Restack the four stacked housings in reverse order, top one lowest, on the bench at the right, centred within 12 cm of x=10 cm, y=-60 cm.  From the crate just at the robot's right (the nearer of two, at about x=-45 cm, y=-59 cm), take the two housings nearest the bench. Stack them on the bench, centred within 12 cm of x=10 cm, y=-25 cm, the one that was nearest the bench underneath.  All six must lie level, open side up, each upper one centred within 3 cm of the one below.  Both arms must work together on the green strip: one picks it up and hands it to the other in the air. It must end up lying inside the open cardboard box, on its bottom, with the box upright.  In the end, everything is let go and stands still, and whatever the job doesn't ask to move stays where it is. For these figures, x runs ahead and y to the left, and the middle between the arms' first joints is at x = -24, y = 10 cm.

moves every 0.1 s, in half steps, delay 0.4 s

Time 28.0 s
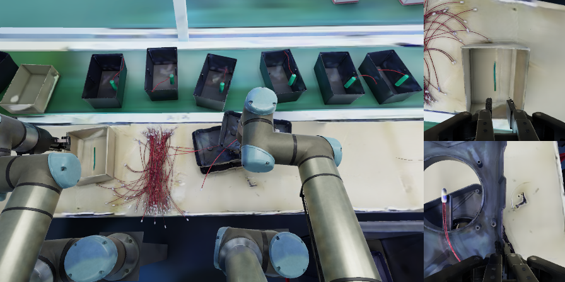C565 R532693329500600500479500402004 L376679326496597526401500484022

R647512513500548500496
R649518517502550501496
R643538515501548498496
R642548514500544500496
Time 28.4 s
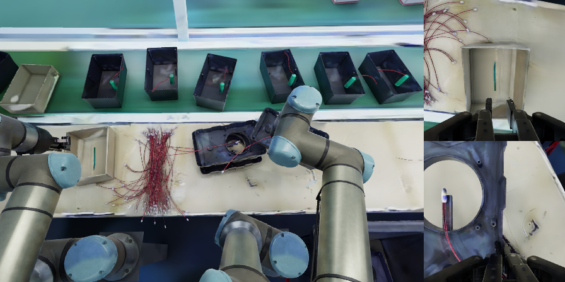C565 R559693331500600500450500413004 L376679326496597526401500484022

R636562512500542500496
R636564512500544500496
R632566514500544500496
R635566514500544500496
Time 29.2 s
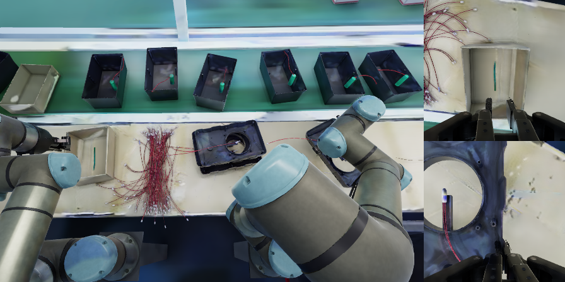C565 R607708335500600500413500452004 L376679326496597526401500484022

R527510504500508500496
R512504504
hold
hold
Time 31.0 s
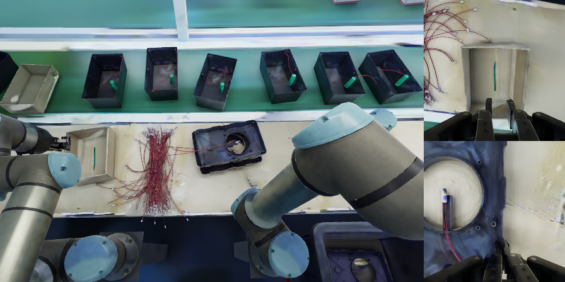C565 R630728337500600500403500476009 L376679326496597526401500484022

hold
hold
R500482500
R500466500
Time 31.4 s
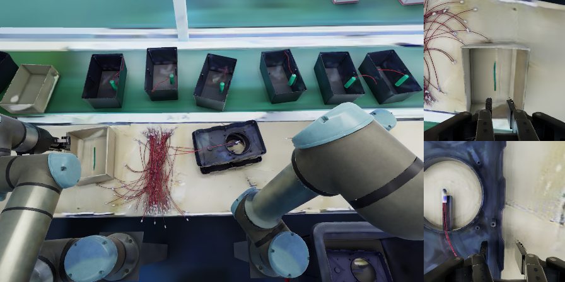C565 R630728337500600500403500476039 L376679326496597526401500484022

R493438500500496500500
R482426497500494500500
R445430495500478500500
R414446491500466500500
R378458485500452500500
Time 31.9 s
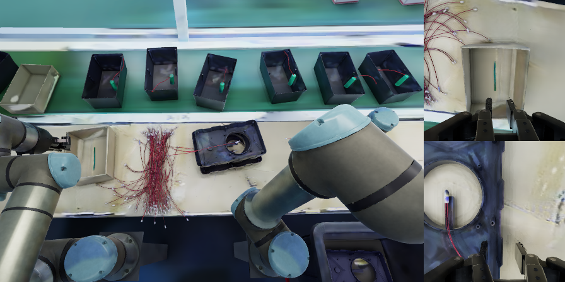C565 R630725337500600500403500476039 L376679326496597526401500484022

R366458482500450500500
R356458482500448500500
R356460482502448501500
R356460482502446501500
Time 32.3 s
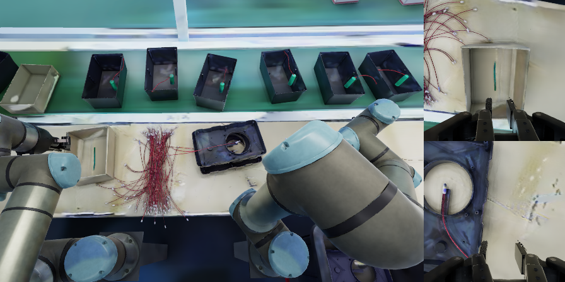C565 R619713336500600500408500462039 L376679326496597526401500484022

R356460482500446500500
R355462484500446500500
R355466481500448500500
R353476480500446500500
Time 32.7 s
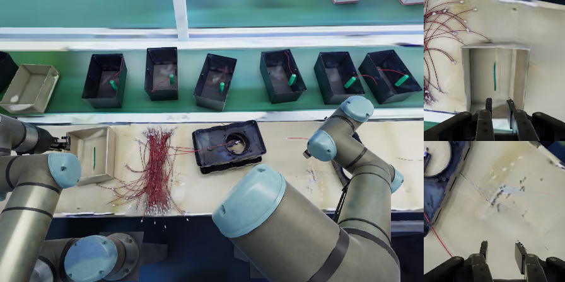C565 R594705333500600500425500434039 L376679326496597526401500484023

R352482481500444500500
R352488481500444500500
R352490481500444500500
R350494480500446500500
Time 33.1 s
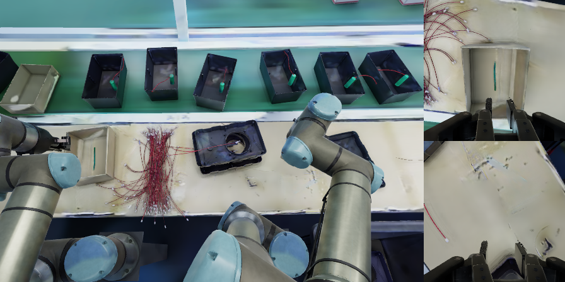C565 R567699330500600500451500413039 L376679326496597526401500484023

R352494481500444500500
R365494483500450500500
R377494487500454500500
R412496490500468500500
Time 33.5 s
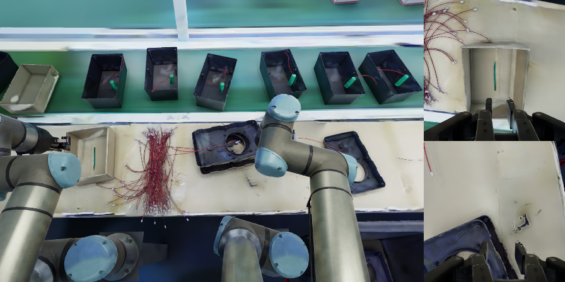C565 R540696326500600500484500401039 L376679326496597526401500484023

R439496494500478500500
R475498497500490500500
R489498502
hold
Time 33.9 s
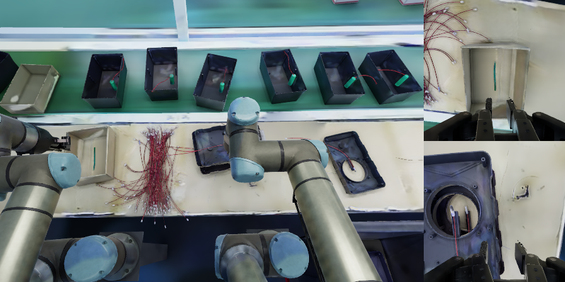C565 R517696323500600500515500401039 L376679326496597526401500484023

hold
hold
hold
R506510502
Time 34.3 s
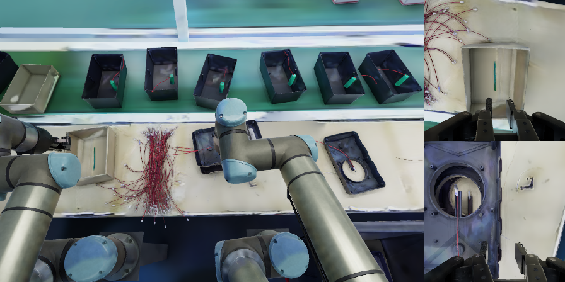C565 R511695323500600500522500402039 L376679326496597526401500484023

R512524504
R516544501
R516556501
R510558500
R506554499
R501542498500500500482
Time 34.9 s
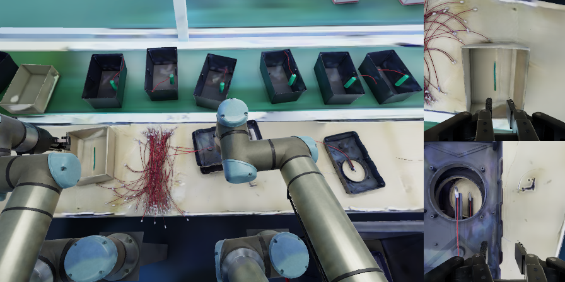C565 R512698323500600500522500402039 L376679326496597526401500484023

R500532497500500500482
R500516497500500500461
R500508497499500502474
R501502498499500502479
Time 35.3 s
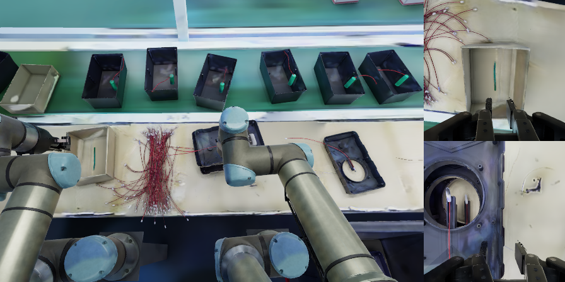C565 R514707324500600500522500402039 L376679326496597526401500484023

R500502497499500502493
R500502497498500499495
hold
hold
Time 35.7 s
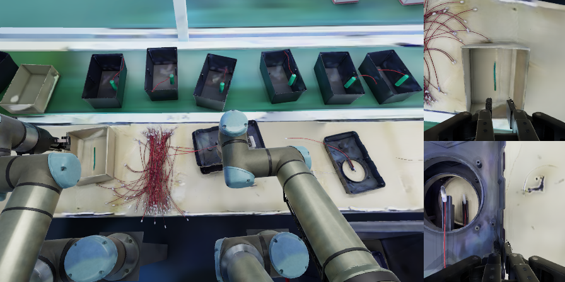C565 R514710324500600500522501402006 L376679326496597526401500484023

hold
hold
R501484498
R503468500
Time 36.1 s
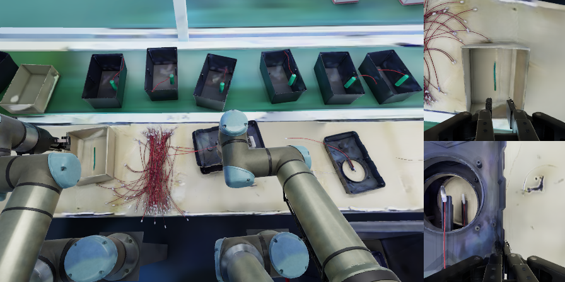C565 R514710323500600500522500402004 L376679326496597526401500484023

R519454504502508501496
R534454507502514501496
R575470511502532501496
R602484515500542500496
R632498517501556498496
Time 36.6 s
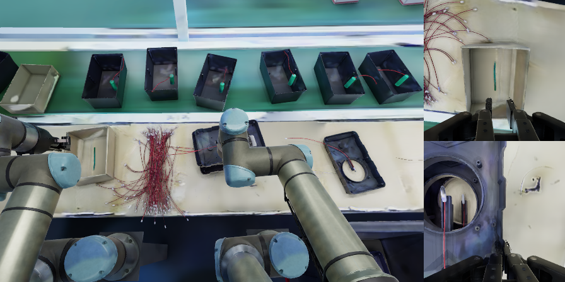C565 R515707323500600499522499402004 L376679326496597526401500484023

R638500516500558500495
R647502517500560500496
R647502517500560500496
R644504518500560500496
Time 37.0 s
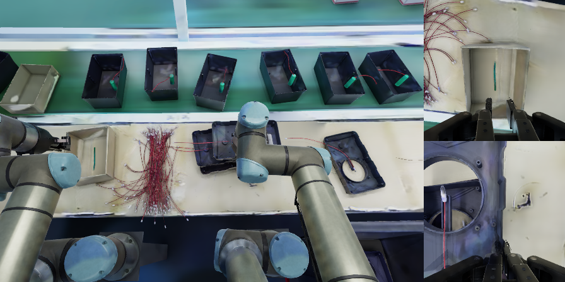C565 R528702325500600500502500400004 L376679326496597526401500484023

R645502519501560498496
R647506520501560498496
R645510519501560498496
R645518519500560500496
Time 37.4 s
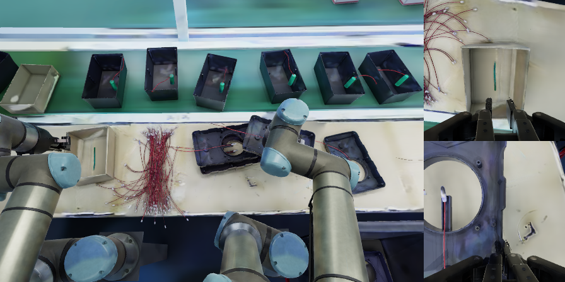C565 R554703328499600500465499406004 L376679326496597526401500484023

R645520519500558500496
R645522519500558500496
R645524519500558500496
R633522515500554500496
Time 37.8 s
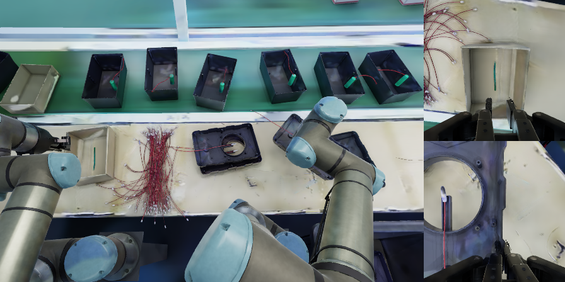C565 R580704331500600500433500426004 L376679326496597526401500484023

R620520513501548498496
R584512510501534498496
R560510508501524498496
R527504504500510500496
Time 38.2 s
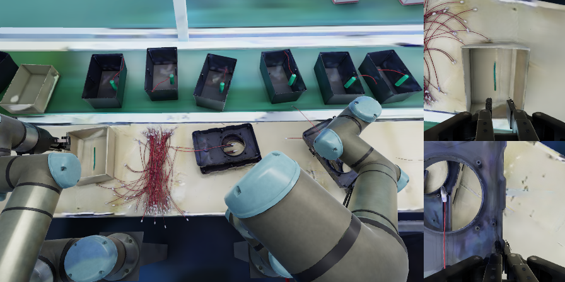C565 R606708334499600500411499455004 L376679326496597526401500484023

R513502502
hold
hold
hold
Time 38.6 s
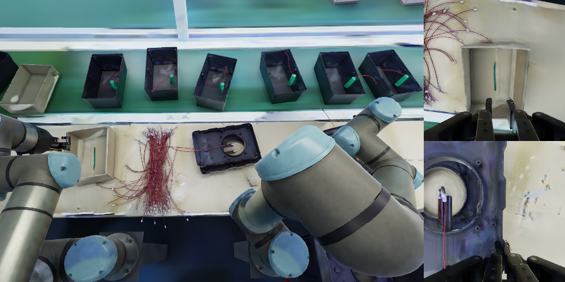C565 R620711336500600500404500474004 L376679326496597526401500484023

R513502502
R527504504
R543514505
R550522506
R539530503
R523532502
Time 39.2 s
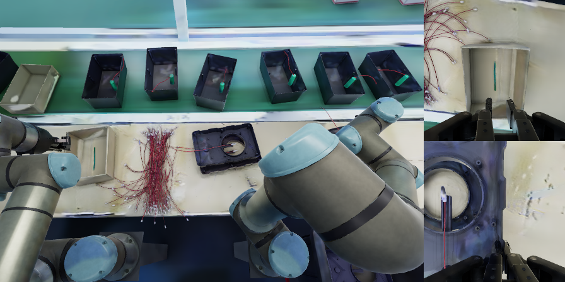C565 R622711336500600500403500475004 L376679326496597526401500484023

R504526501
R498522499
R498510499500500500535
R498506499500500500535
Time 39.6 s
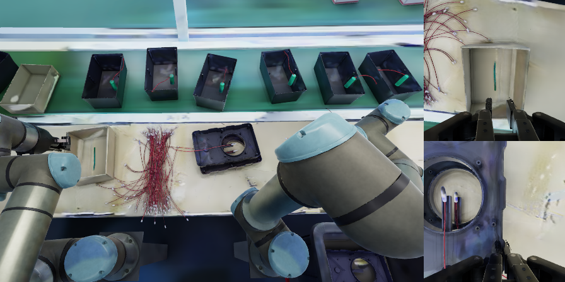C565 R629715337500600500403500475004 L376679326496597526401500484023

R498502499500500500535
R498502499500500500525
R498502499500500500513
hold
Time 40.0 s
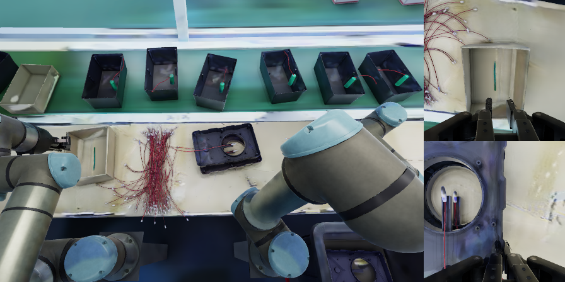C565 R630718337500600500403500475004 L376679326496597526401500484023

hold
hold
hold
R500482500
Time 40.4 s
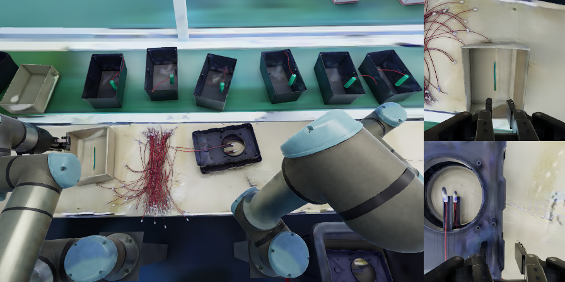C565 R630719337500600500403500475039 L376679326496597526401500484023

R500464500
R491440499500498500500
R481430499500496500500
R445446495500482500500
R416468495500468500500
R376490489500454500500
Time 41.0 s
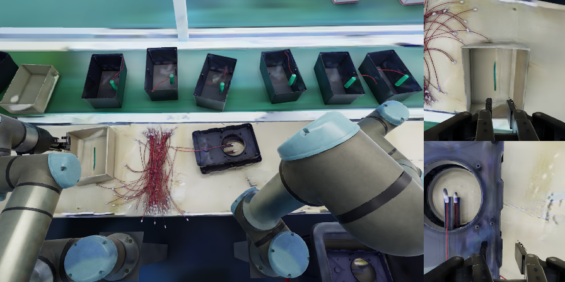C565 R630715337500600500403500475039 L376679326496597526401500484023

R360494487500450500500
R348496484500446500500
R348496484500446500500
R348496484500446500500
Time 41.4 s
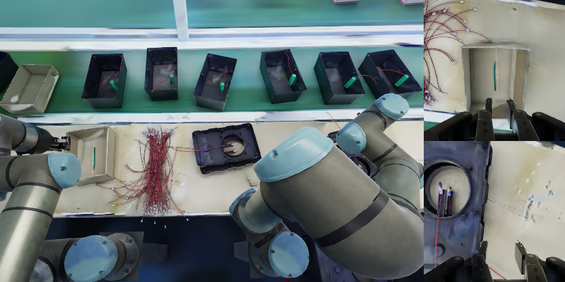C565 R619707336500600500407500463039 L376679326496597526401500484023

R347496485500446500500
R348496486500446500500
R348496484500446500500
R348496484500448500500
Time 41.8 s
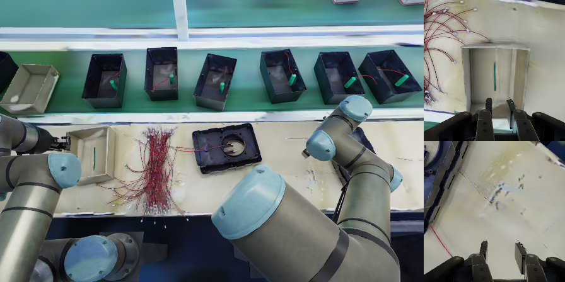C565 R596706333500600500422500438039 L376679326496597526401500484023

R348496484500446500500
R348496484500446500500
R348496484500446500500
R348496484500446500500
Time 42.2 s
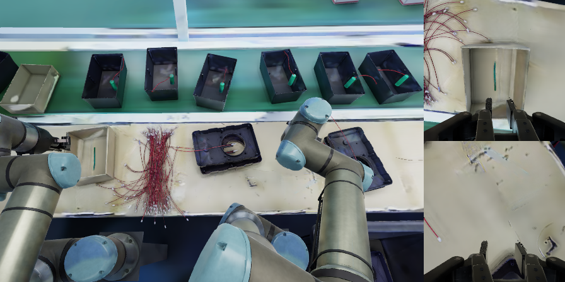C565 R568706331500600500447500415039 L376679326496597526401500484023

R349496485500446500500
R362496488500452500500
R373496489502456501500
R410496493502468501500
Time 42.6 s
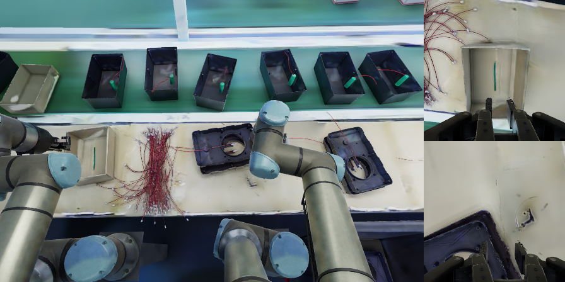C565 R537705327500600500483500402039 L376679326496597526401500484023

R436498494502476501500
R471498499500490500500
R487498501
hold
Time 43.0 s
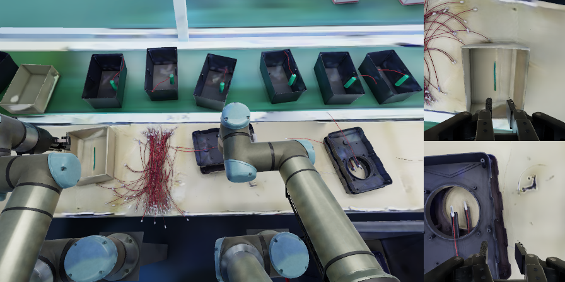C565 R513705325500600500512500401039 L376679326496597526401500484023

hold
hold
R505510503
R511522505
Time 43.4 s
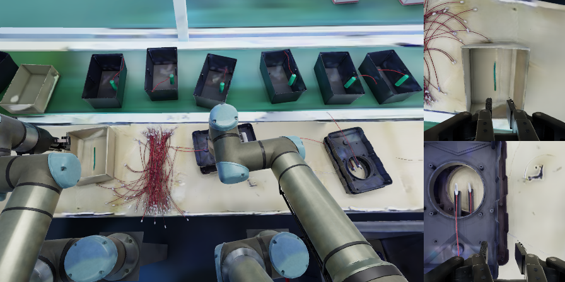C565 R507705324500600500520500402039 L376679326496597526401500484023

R517542504
R518554503
R512558501
R504554501
R500542500500500500482
R501532498500500500482
R501516498500500500461
